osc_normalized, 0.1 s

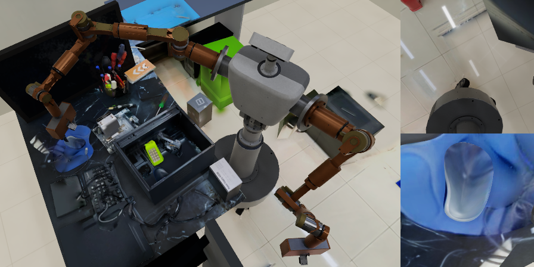R 657 -702 120, 2 -5 -100, 91 41 0, 84. L 481 463 89, 13 1 -99, 65 -76 7, 84. Base. Camera 826 244 1285, -41 -31 -86, -60 80 0

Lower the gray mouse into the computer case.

[0.022, -0.034, -0.104, -0.002, 0.001, -0.035, -1.00, 0.000, 0.000, 0.000, 0.000, 0.000, 0.000, -1.00, 0.000, 0.000, 0.000]
